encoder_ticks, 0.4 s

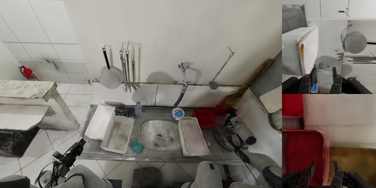R joints 81 -86 -120 -93 -105 195 -74, 633 -749 157, 96 -5 -28, 28 -2 96, 45. L joints -31 -25 120 -163 -61 106 76, 284 475 197, 92 -40 1, -1 0 100, 40. Camera -75 52 1162, 65 1 -76, 2 -100 1
2974,1066,685,995,850,4261,1203,45,1700,1765,3419,198,1352,3259,2913,40

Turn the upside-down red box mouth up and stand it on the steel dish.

2971,1061,686,994,847,4261,1202,45,1700,1765,3419,198,1352,3259,2913,40
